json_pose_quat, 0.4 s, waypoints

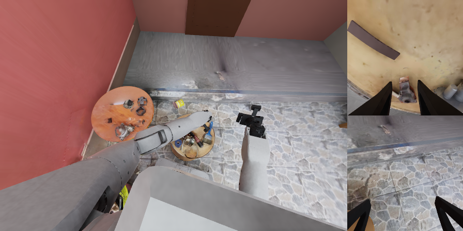R 590 -297 223, 77 -11 -63, -1 -99 15, 89. L 529 0 19, 12 16 -98, -79 61 0, 35. Base. Head 18 66. Camera 140 78 940, 39 12 -91, 30 -95 0
{"right": {"position": [0.590, -0.297, 0.223], "rotation": [0.072, 0.902, 0.027, 0.425], "gripper": 0.089}, "left": {"position": [0.529, 0.000, 0.019], "rotation": [0.089, -0.440, 0.892, 0.044], "gripper": 0.035}, "base": [0.000, 0.000, 0.000], "head": [0.307, 1.157]}

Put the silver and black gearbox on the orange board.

{"right": {"position": [0.590, -0.298, 0.222], "rotation": [0.073, 0.902, 0.027, 0.425]}, "left": {"position": [0.526, 0.001, 0.072], "rotation": [0.090, -0.443, 0.891, 0.046], "gripper": 0.040}, "base": [0.000, 0.000, 0.001], "head": [0.307, 1.160]}
